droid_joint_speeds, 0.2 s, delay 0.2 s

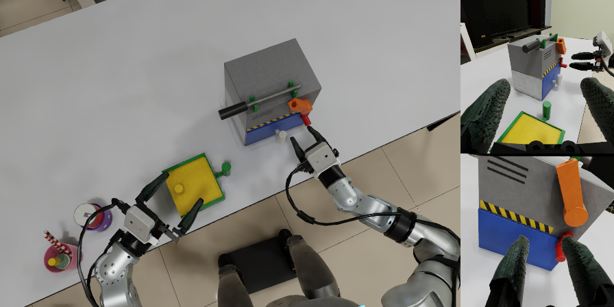R joints -15 -51 31 -20 43 18 -30, 372 -161 144, 97 14 -20, 19 -93 32, 34. L joints -19 54 13 -14 -46 36 -52, 320 131 236, 56 -83 -6, -83 -56 -1, 74. Camera 175 81 869, 28 -10 -96, -33 -94 0

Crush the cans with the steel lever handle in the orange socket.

[-0.37, -0.07, 0.30, -0.16, -0.38, 0.35, 0.05, 0.53, 0.00, 0.00, 0.00, 0.00, 0.00, 0.00, 0.00, 0.00]
